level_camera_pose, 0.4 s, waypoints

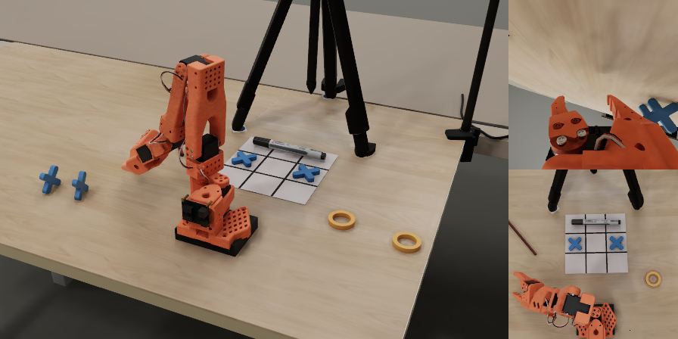R -211 530 921, -61 58 54, -46 29 -84, 46. Camera 565, 0 51 86, 100 0 0
R447633480439558554454529416046

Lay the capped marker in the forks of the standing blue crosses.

R468630499477579557454543422039
